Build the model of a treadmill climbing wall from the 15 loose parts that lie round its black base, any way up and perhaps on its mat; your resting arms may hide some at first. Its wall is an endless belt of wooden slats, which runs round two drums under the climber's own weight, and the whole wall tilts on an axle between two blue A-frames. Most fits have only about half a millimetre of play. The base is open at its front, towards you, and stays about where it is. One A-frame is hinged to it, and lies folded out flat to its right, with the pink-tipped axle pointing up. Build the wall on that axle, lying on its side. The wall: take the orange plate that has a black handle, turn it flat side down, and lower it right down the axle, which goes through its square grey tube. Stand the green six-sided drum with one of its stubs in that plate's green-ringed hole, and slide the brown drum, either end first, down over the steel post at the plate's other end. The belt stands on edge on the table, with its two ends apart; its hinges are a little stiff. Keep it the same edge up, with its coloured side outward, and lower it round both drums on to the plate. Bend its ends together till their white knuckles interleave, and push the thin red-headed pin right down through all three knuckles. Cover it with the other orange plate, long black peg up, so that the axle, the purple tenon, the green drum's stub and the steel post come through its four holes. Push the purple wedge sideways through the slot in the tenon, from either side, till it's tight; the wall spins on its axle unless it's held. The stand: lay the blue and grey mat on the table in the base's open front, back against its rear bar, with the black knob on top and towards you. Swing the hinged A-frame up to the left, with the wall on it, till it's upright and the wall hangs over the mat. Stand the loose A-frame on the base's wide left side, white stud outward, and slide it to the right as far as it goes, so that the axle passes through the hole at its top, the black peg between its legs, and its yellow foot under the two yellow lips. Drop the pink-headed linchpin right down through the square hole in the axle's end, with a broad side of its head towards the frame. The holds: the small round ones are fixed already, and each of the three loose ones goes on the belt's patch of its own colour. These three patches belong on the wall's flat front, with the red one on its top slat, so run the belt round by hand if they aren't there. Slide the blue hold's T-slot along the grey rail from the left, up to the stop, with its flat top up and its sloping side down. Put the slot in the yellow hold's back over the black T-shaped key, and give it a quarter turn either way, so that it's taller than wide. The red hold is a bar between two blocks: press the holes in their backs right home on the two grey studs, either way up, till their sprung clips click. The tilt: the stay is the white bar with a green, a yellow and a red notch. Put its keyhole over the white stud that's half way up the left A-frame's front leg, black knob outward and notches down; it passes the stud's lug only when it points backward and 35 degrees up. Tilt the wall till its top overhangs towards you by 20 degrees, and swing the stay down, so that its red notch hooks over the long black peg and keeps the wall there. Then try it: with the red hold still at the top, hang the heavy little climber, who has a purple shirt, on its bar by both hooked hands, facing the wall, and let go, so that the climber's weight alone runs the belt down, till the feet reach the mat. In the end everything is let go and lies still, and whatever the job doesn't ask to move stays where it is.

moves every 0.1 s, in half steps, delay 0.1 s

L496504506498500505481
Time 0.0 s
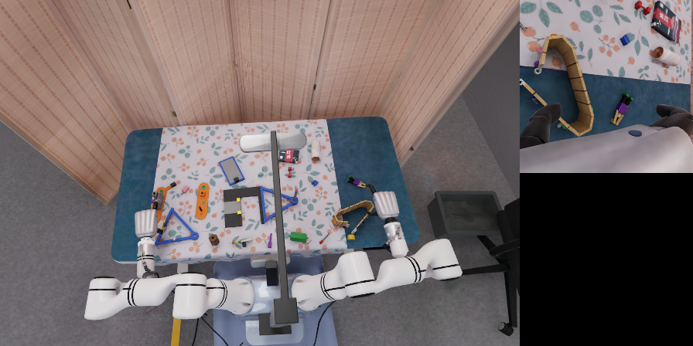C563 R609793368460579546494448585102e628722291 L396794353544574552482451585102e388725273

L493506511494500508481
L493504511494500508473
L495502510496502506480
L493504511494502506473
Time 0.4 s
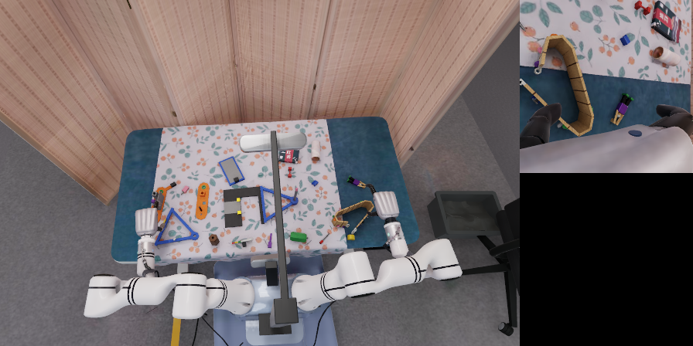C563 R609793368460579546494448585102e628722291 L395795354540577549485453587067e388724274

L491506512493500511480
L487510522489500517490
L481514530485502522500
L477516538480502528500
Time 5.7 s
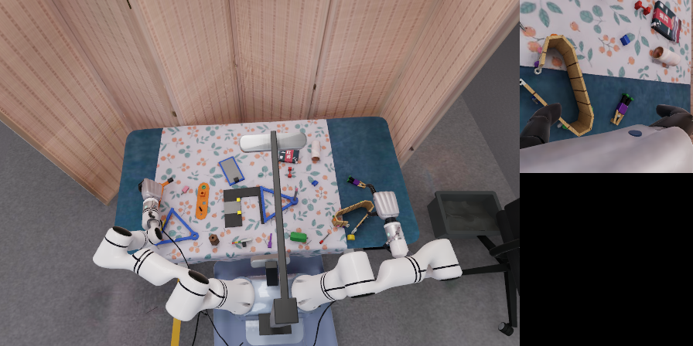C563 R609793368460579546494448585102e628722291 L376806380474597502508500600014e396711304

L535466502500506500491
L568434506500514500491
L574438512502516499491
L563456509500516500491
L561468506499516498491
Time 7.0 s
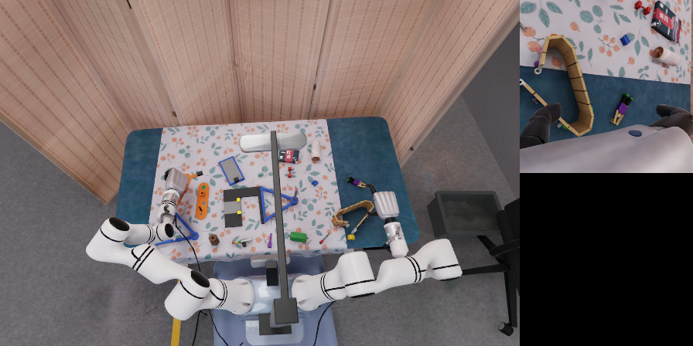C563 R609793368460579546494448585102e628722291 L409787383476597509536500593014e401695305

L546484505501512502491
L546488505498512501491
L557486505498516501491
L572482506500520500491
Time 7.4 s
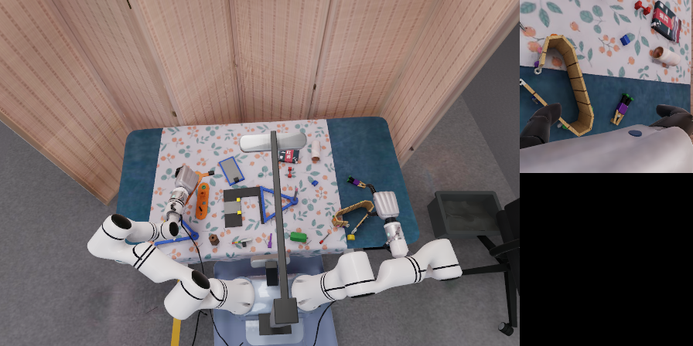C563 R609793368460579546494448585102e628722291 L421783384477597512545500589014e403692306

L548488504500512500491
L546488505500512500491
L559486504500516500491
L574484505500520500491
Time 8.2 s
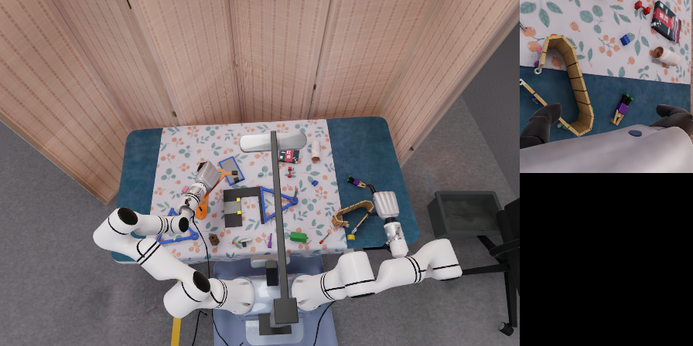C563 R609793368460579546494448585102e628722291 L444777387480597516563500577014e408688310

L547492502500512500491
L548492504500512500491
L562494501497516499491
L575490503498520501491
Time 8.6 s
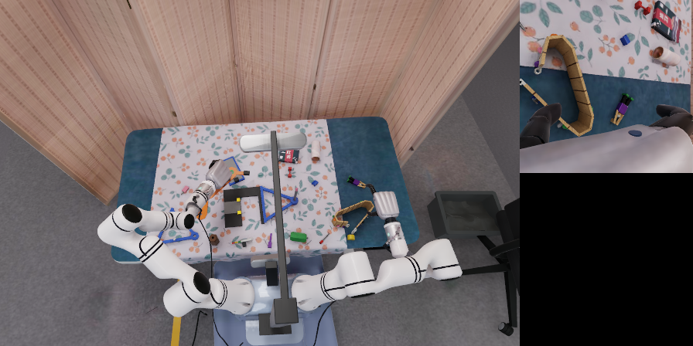C563 R609793368460579546494448585102e628722291 L455775388482597519571500570014e411687312

L549494502500514500491
L549494502500514500491
L560494502498516501491
L575490503500520500491
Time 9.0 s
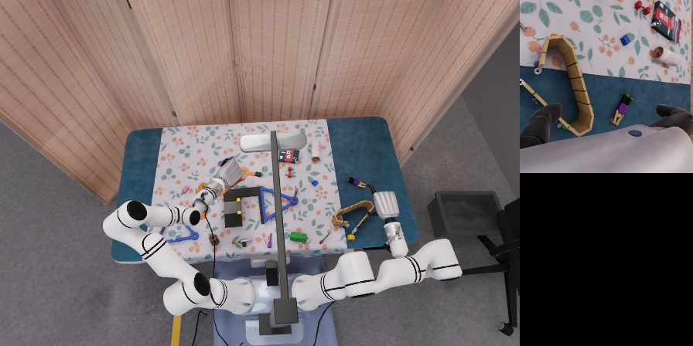C563 R609793368460579546494448585102e628722291 L467773388484596521579500562014e414686315

L549496502499514498491
L549498500497514499491
L562496501498516501491
L577492500500520500491
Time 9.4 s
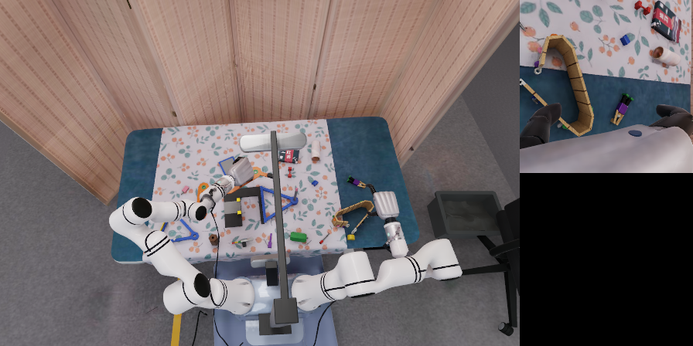C563 R609793368460579546494448585102e628722291 L478771389486597522585500553014e417686317

L551496499500514500491
L549498500498514501491
L563500499498518501491
L578496498500522500491
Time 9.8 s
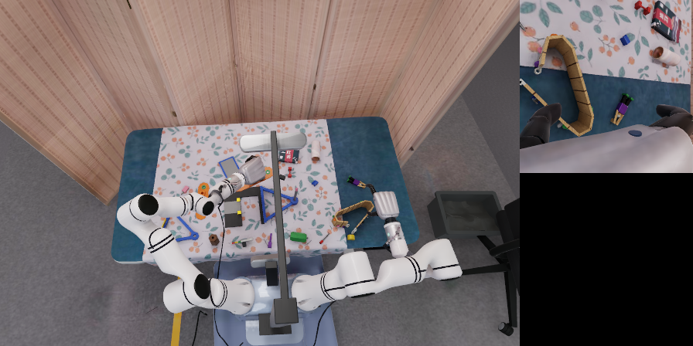C563 R609793368460579546494448585102e628722291 L490769390489597523590500543014e421687320

L550500497498514501491
L550500497500514500491
L564502494500516500491
L576502492498520501491
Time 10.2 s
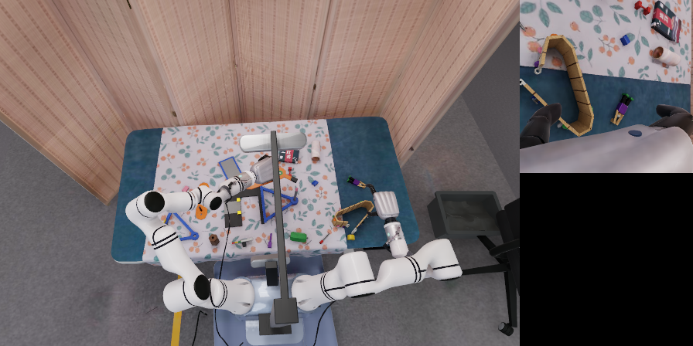C563 R609793368460579546494448585102e628722291 L502769390492597525595500532014e424690324

L551502495498514501491
L548506491501514502491
L557512488500516500491
L562510484498516501491
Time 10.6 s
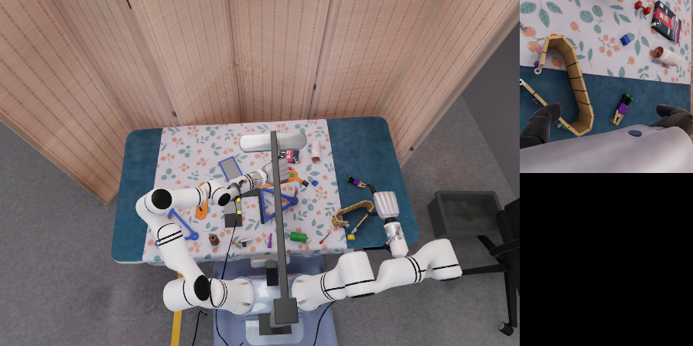C563 R609793368460579546494448585102e628722291 L514769389494596526598500522014e428693328

L548510487498514501491
L527506492500508500491
L514516491
L511522490498502501491
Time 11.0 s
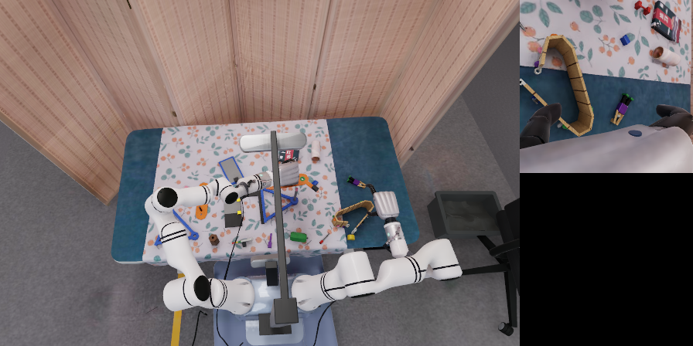C563 R609793368460579546494448585102e628722291 L522770387496596526599500514014e431698330

L515524484498506501491e507518508
L511520490
L508516493
L508514493
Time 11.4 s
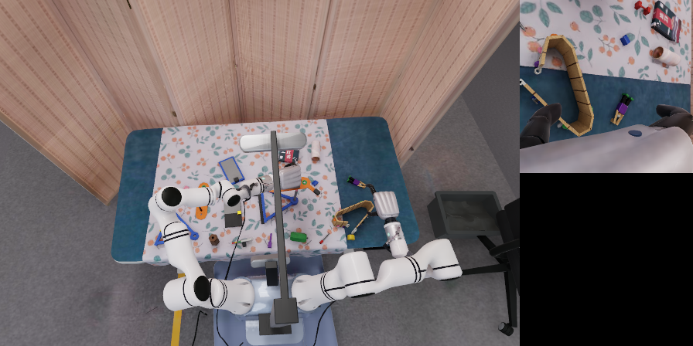C563 R609793368460579546494448585102e628722291 L525774385497597526599500512014e433700332

L510514492500504500491
L509516490e499518504
L504514494
L502508495
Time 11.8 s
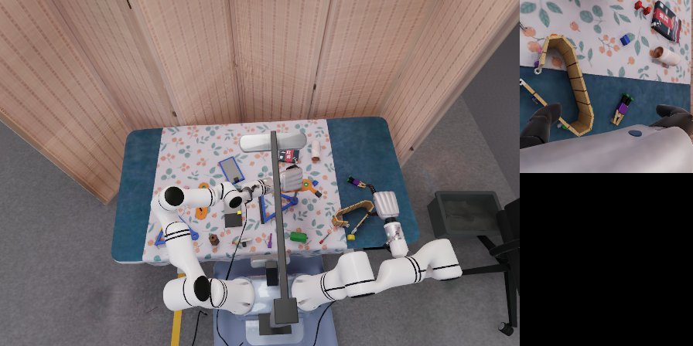C563 R609793368460579546494448585102e628722291 L526776384497596526599500510014e434701332

L501506497
L501504497
L501504497
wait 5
L498506501500502500491
L499512503499504498491
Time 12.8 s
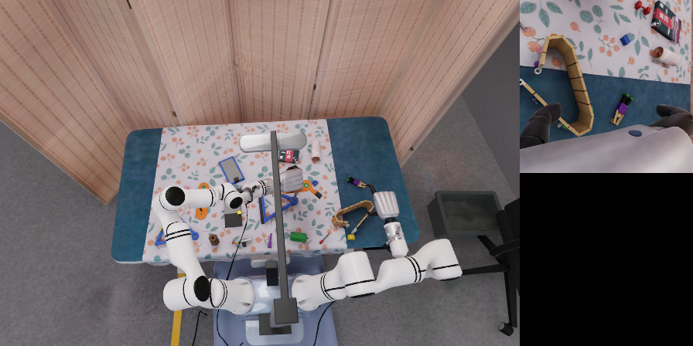C563 R609793368460579546494448585102e628722291 L527777383497596526599500510014e434702333

L498514501
L500512500
L500510500502502499491
L499510503
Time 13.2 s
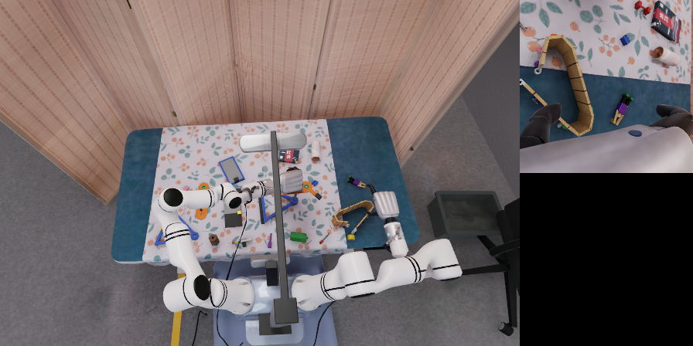C563 R609793368460579546494448585102e628722291 L527779383498597526600499508014e432707333

L498510501
L500506500
L498506501
L499510503
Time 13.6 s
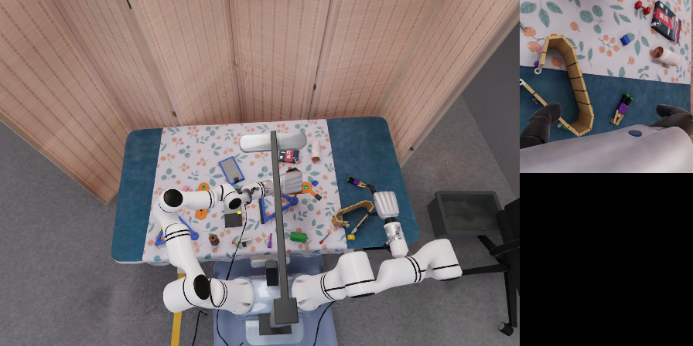C563 R609793368460579546494448585102e628722291 L527781383499596526600499508014e432709333

L499514503
L498514501
L500514500
L500510500
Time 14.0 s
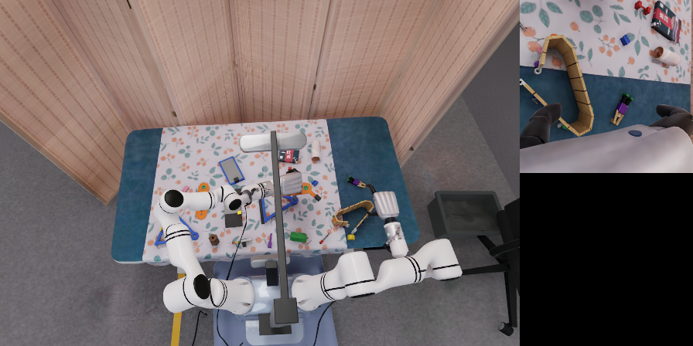C563 R609793368460579546494448585102e628722291 L527783383499596527600499508014e432712333

L500510500
L500512500
L500510500
L498510501
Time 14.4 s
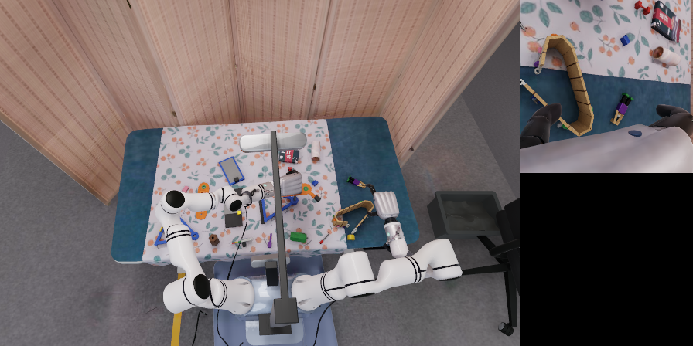C563 R609793368460579546494448585102e628722291 L527786383498596527600499508014e432714334

L498514501
L500510500
L500510500
L500512500
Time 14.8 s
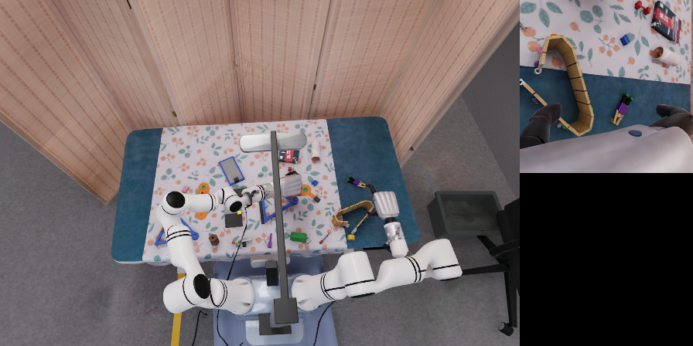C563 R609793368460579546494448585102e628722291 L527788383499596527600499508014e432716334

L500510500
L500510500
L500512500
L500510500
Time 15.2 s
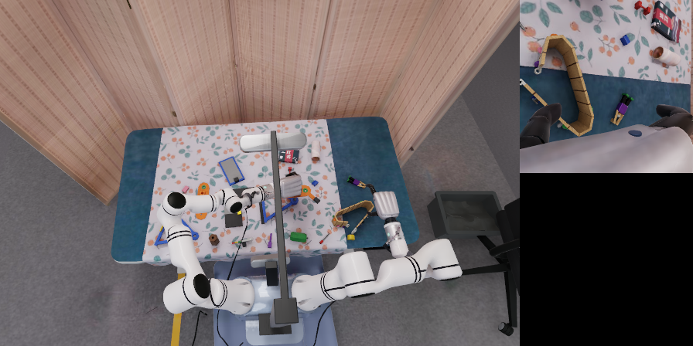C563 R609793368460579546494448585102e628722291 L527790383498596527600499508014e432718334

L500510500
L500512500
L500508500
L500508500
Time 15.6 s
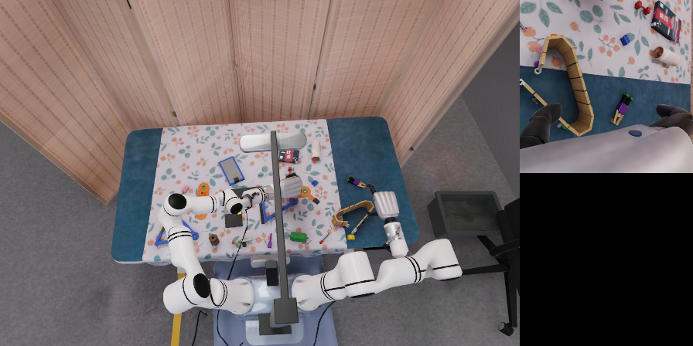C563 R609793368460579546494448585102e628722291 L527792383498596527600499508014e432721334

L500512500
L500510500
L500510500
L500512500
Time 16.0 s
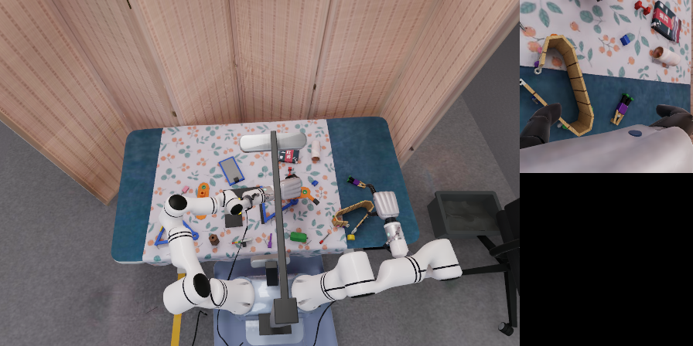C563 R609793368460579546494448585102e628722291 L527795383498596527600499508014e432723333

L500510500
L500510500
L499514498
L499510498
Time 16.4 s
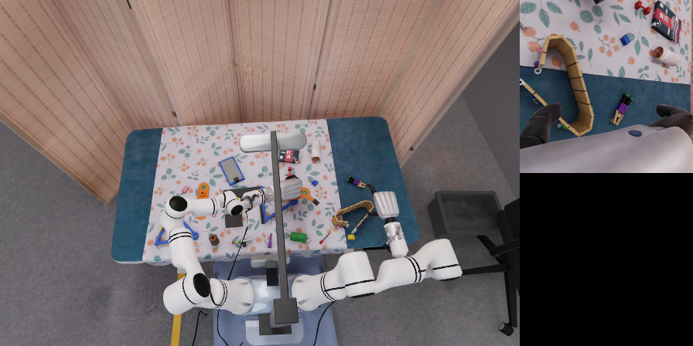C563 R609793368460579546494448585102e628722291 L527797384499596527600499508014e432725333

L499512498
L499514498
L499512498
L499512498
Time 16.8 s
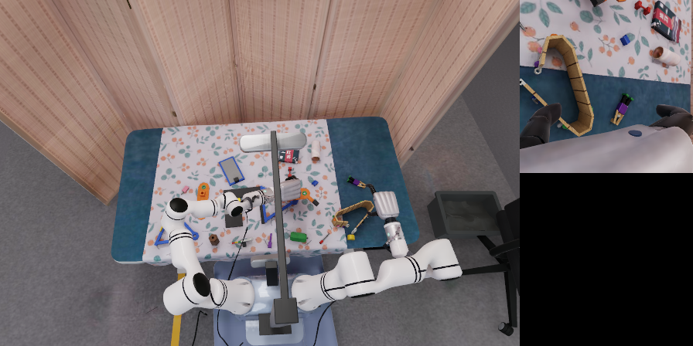C563 R609793368460579546494448585102e628722291 L527799384499596527600499508014e431728333

L499514498
L499512498
L499512498
L499514498e504504501
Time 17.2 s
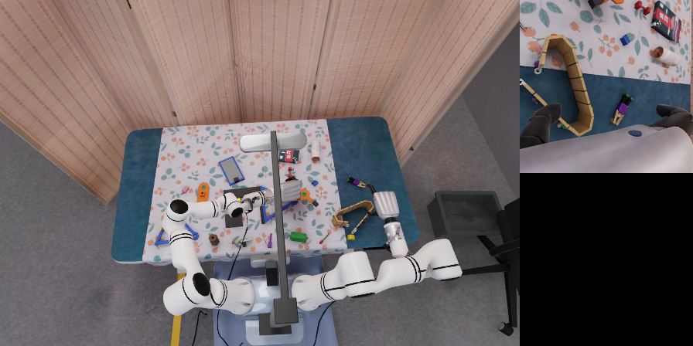C563 R609793368460579546494448585102e628722291 L527801384499596527600499508014e431730332

L499512498e504500501
L500512500
L500514500
L499510498
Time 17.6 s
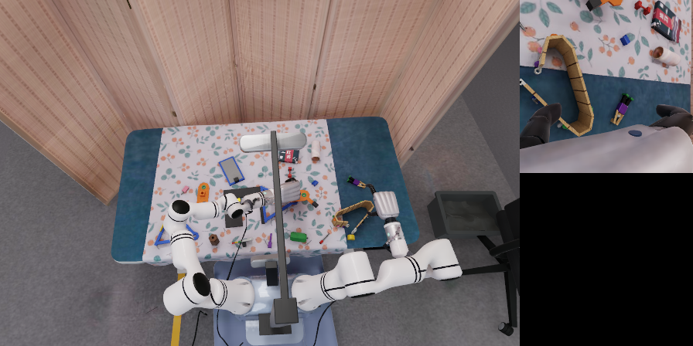C563 R609793368460579546494448585102e628722291 L527803384499596527600499508014e432732332

L497510499
L497514499
L500512500
L500512500
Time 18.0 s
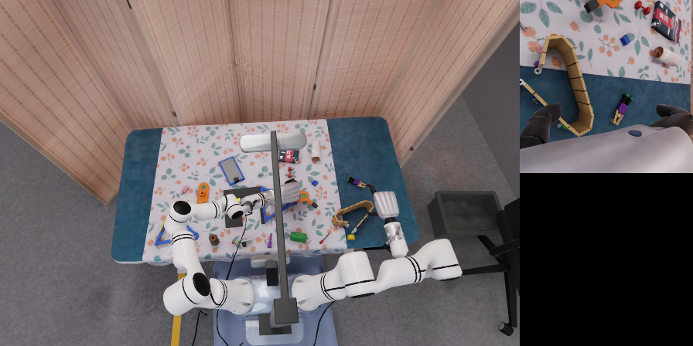C563 R609793368460579546494448585102e628722291 L527806383499596527600499508014e433733332

L499514498
L499510498
L500510500
L500514500
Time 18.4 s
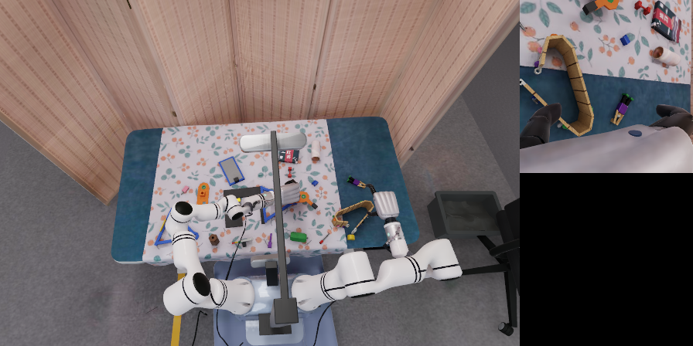C563 R609793368460579546494448585102e628722291 L527808383499596527600499508014e434734332

L499512498
L499510498
L500514500
L500512500
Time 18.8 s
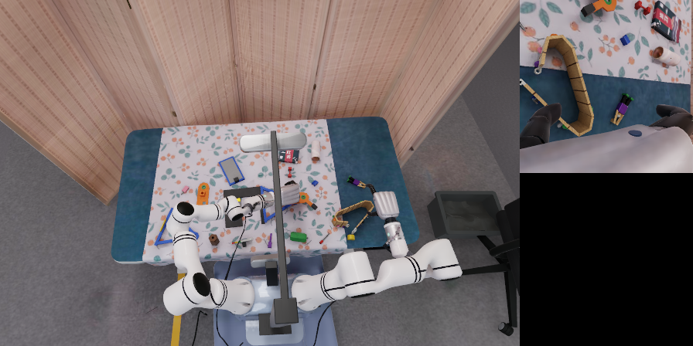C563 R609793368460579546494448585102e628722291 L527810383499596527600499508014e435735332

L500510500
L500512500
L499512498
L499508498
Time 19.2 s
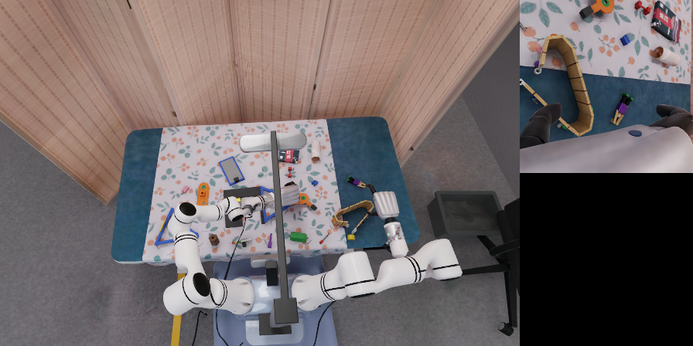C563 R609793368460579546494448585102e628722291 L527813383499596527600499508014e436736332

L500504500
hold
hold
hold
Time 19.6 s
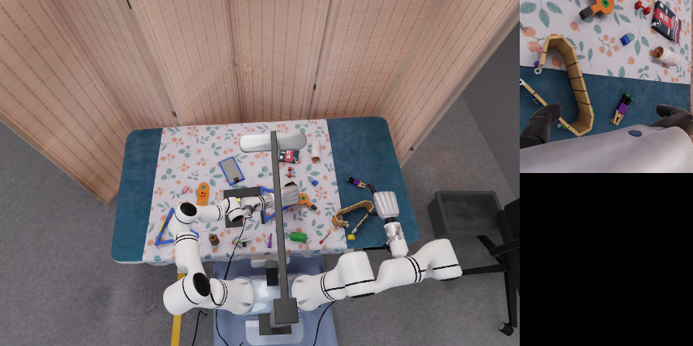C563 R609793368460579546494448585102e628722291 L527813384499596527600499508014e436736332

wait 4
R524486513501510504500 L499502498500500500514
R547474526500522506500
R556468531501526508500 L499502498498500501496
R553468530501526508500 L497500497498500501509
R556468531501528510500 L497498497500500500516
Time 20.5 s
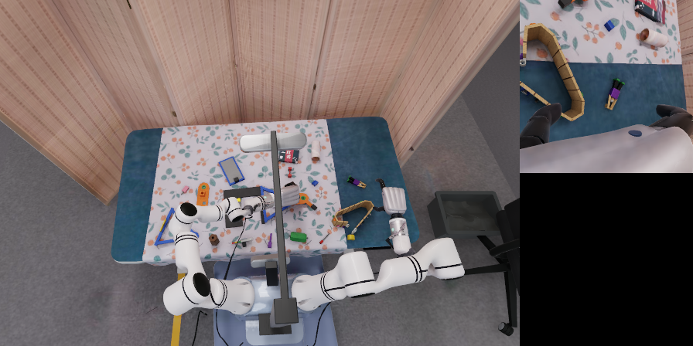C563 R618788373463577552510448585102e628719291 L527813383499596526600499508017e436737332

R547474526501524508500 L499496498500500500507
R550476522501524510490 L499484496
R558476520502528512490 L499472492
R543482514501522510500 L499476496
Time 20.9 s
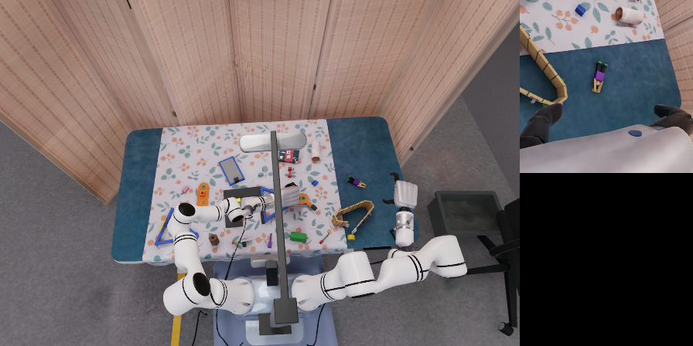C563 R629783378469574559530448580097e628715292 L527811382499596528600500507022e435736332

R540484511500522511482 L497468492
R551482512501530515482 L497450486
R556478510502532516477 L499466490494496496500
R549482506502530518484 L497490499
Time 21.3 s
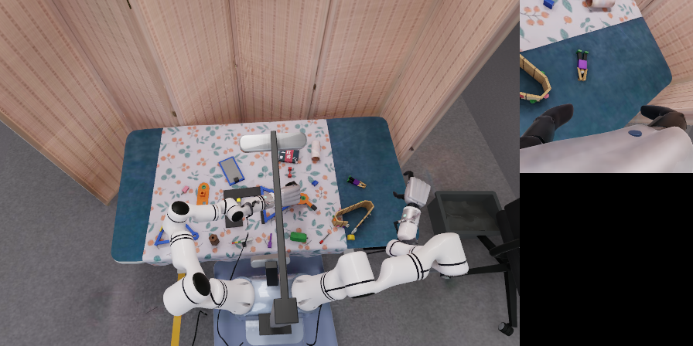C563 R640780380475571565550452572069e627712292 L527804380499596527600499507022e431732332

R547482500500532519487 L497500499
R545482497500532519493
R540480494501532521500
R535484490499532522500
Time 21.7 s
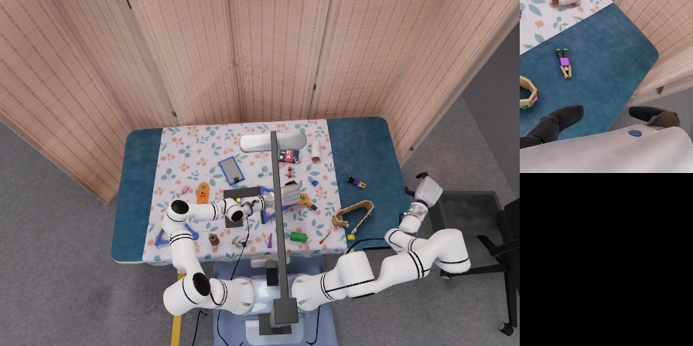C563 R651777379481568571572460557050e626707294 L527803380499596526600499508022e431731332

R527484486500532523500
R522482484502532523500
R515482482500530523500
R510484480500530523500
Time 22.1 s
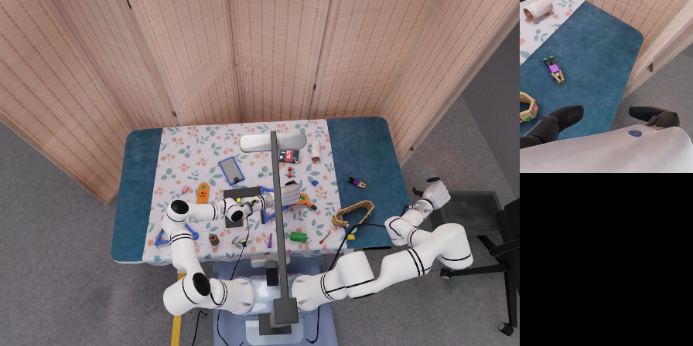C563 R657774375488566574589474538050e624700295 L527803380499596527600499508022e431731332

R503484478500530523500
R498486475501530525500
R489486476501530525500
R485490476499528526500
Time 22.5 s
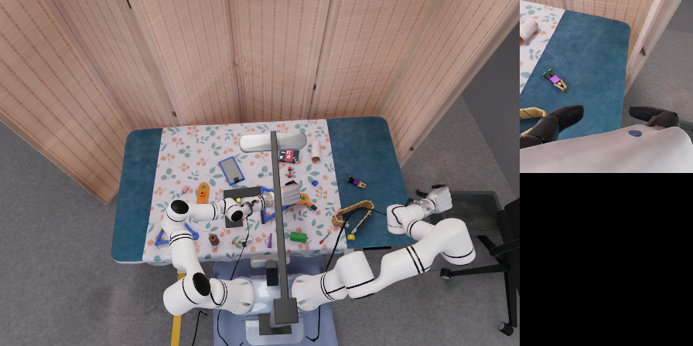C563 R658772369493565576598491516049e621692296 L527803380499596526600499508022e431731332

R476492475499528526500
R472494474499528526500
R463498475499528526500
R460500472499528526500
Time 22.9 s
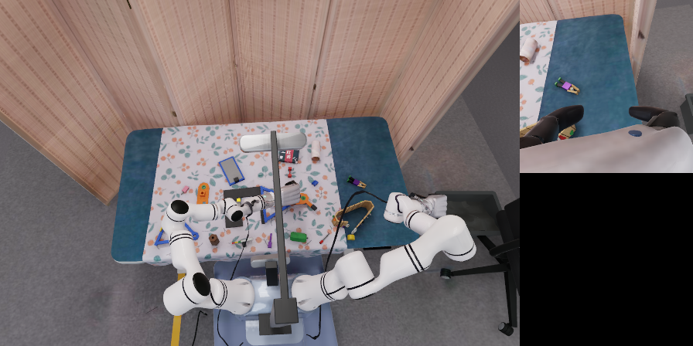C563 R652772363497565576599511495049e618686297 L527803380499596526600499508022e431731332

R452506473497528527500
R448510472497528527500
R440516475497526527500
R440518475497526527500
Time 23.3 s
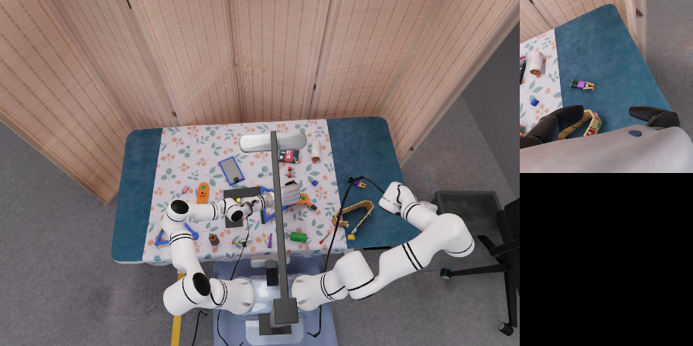C563 R642774356499567574592530475049e616683298 L527803380499596526600499508022e431731332

R461512486497516516500
R459516487496514514500
R447524483497520520500
R445526483497518520500
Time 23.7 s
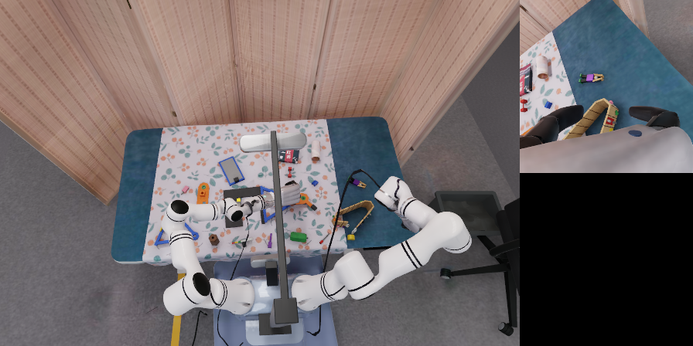C563 R632778352500568573582541461049e615684301 L527803380499596526600499508022e431731332

R448524487497516516500
R441528483496516518500
R439532484495516521500
R441532485494516519500
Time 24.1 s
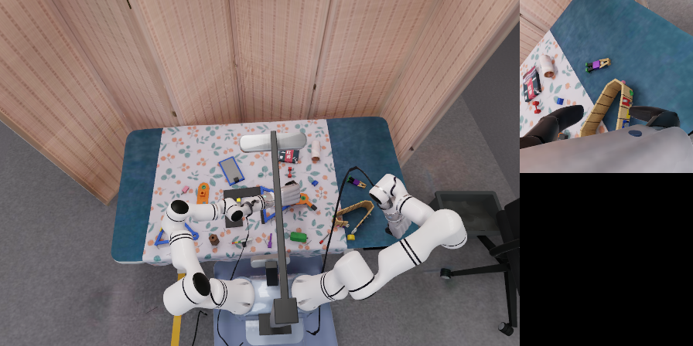C563 R621783349500570571570550450049e616687304 L527803380499596526600499508022e431731332

R440534485494514519500
R438536486494514519500
R459524491496510512500
R457524492496510512500
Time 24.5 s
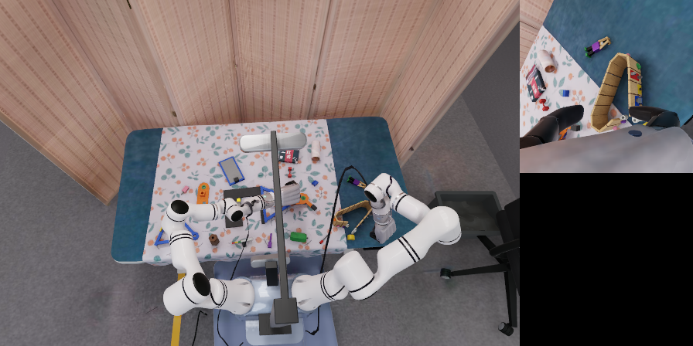C563 R609790346499573568558557441049e617692308 L527803380499596526600499508022e431731332

R445530490495514515500
R434536487494514519500
R454526491496508512500
R455526493496508512500
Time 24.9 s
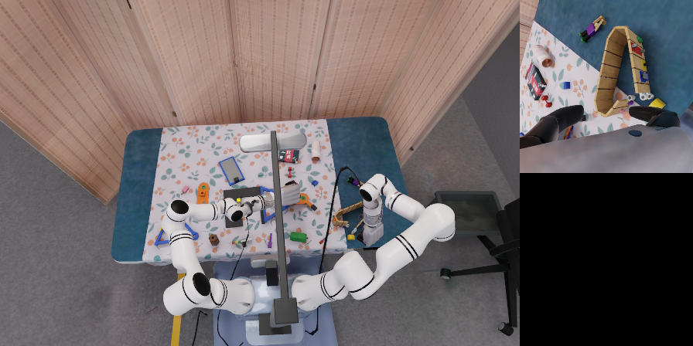C563 R599796344498575566546560434049e617697311 L527803380499596526600499508022e431731332

R444534490495512515500
R435538489493514517500
R455526493496508512500
R455526493496508512500
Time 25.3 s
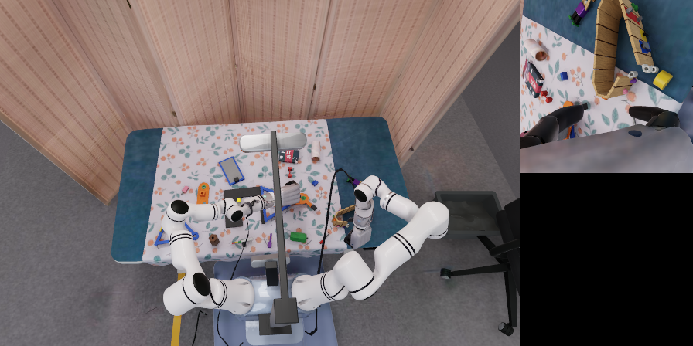C563 R588802342495577564535561429049e617704315 L527803380499596526600499508022e431731332

R445534490495512515500
R435538489492514518500
R453526493494510513500
R454526495496510512500
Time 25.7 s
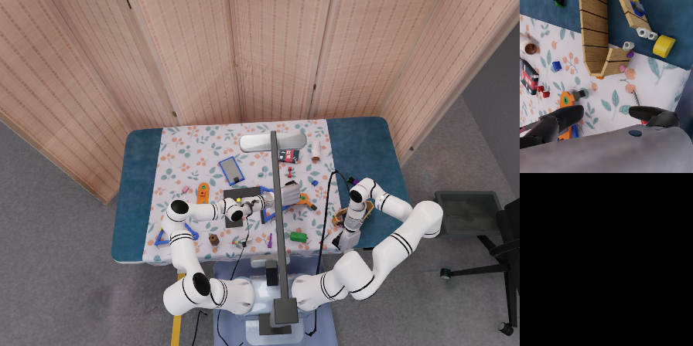C563 R578808340493579561523561424049e616711317 L527803380499596526600499508022e431731332

R444532492495512515500
R435536491492512518500
R455526493494508513500
R455526493494510513500
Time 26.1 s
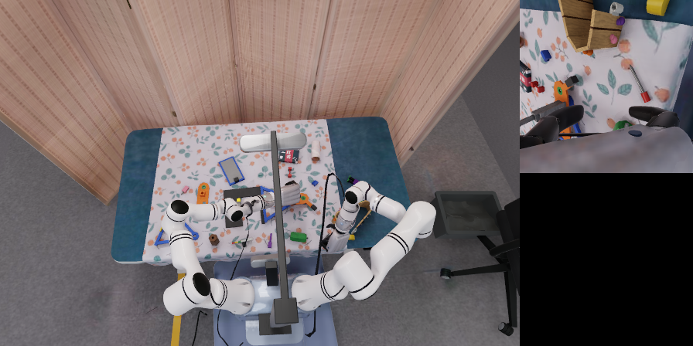C563 R567814339490580559511559420049e615718319 L527803380499596526600499508022e431731332

R444532492492512513500
R438536492491512516500
R454526495494508513500
R460522495495508510500
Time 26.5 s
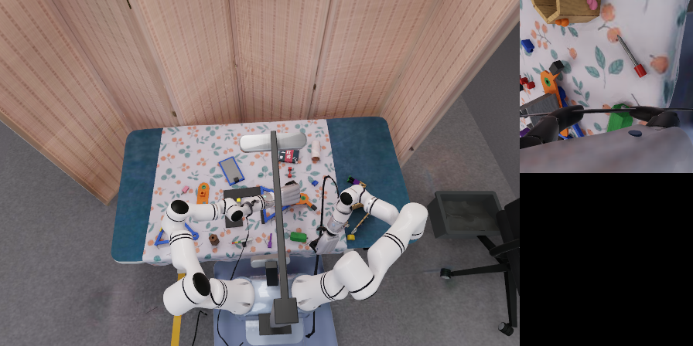C563 R557820338486582555499556417049e613726321 L527803380499596526600499508022e431731332

R464520496494508508500
R466518495494508508500
R473516497496506508500
R480512497496504506500
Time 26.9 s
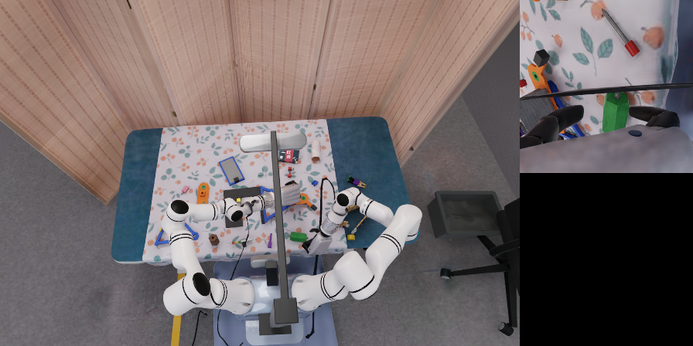C563 R550824337484583554492553416049e612732321 L527803380499596526600499508022e431731332

R484510497497504503500
R487508498497502503500
R485508499498502505500
R487508498
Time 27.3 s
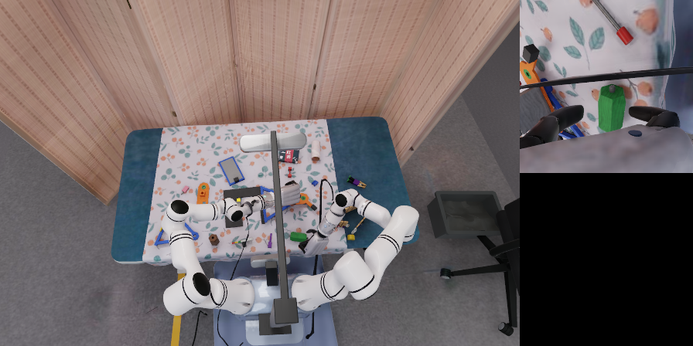C563 R547826337482583552489551415049e611735321 L527803380499596526600499508022e431731332

R486508496499504503500
R491506499
R496504499
hold
